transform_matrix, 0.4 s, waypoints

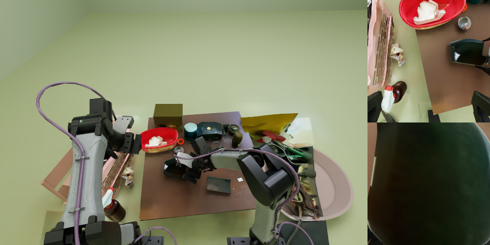R 309 34 34, 19 50 -84, 96 -26 6, 85. L 269 254 286, 43 -11 -90, -12 -99 6, 90. Camera -122 32 818, 70 2 -72, 1 -100 -1
right matrix: 0.192 0.963 0.191 0.309 0.823 -0.264 0.503 0.034 0.534 0.061 -0.843 0.034; gripper: 0.085
left matrix: 0.894 -0.124 0.430 0.269 -0.086 -0.990 -0.108 0.254 0.440 0.060 -0.896 0.286; gripper: 0.090

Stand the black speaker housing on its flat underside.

right matrix: 0.192 0.964 0.182 0.309 0.827 -0.259 0.499 0.031 0.528 0.054 -0.847 0.056; gripper: 0.070
left matrix: 0.838 -0.441 0.320 0.284 -0.301 -0.864 -0.402 0.192 0.454 0.241 -0.858 0.252
